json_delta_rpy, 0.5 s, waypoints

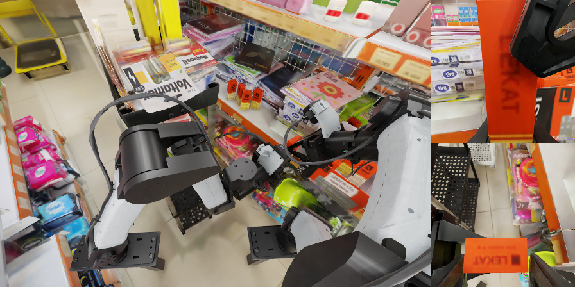R 185 -248 195, 58 35 -74, 51 -86 -1, 47. L 198 -244 128, 49 -87 9, -87 -49 0, 21. Camera -83 -7 546, 62 -6 -78, -5 -100 3

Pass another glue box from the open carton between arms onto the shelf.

{"right": {"position": {"x": -0.4, "y": -0.6, "z": 0.1}, "rotation": {"roll": 0.1, "pitch": 0.0, "yaw": -0.2}, "grip": 0.62}, "left": {"position": {"x": 0.0, "y": 0.3, "z": 1.4}, "rotation": {"roll": -0.1, "pitch": -0.5, "yaw": 0.0}, "grip": 0.16}}
